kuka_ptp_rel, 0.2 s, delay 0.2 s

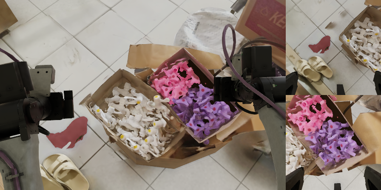R joints 1 82 85 -67 0 3, 334 -220 623, 45 1 -89, -1 -100 -2, 72. L joints 14 74 92 -78 5 11, 275 282 680, 50 2 -87, 3 -100 -1, 90. Camera 10 50 1299, 42 -2 -91, -2 -100 1

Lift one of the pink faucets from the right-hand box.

R: PTP_REL {A1 2.85, A2 4.75, A3 1.44, A4 2.26, A5 1.77, A6 3.14}
R: GRIP(61.5)
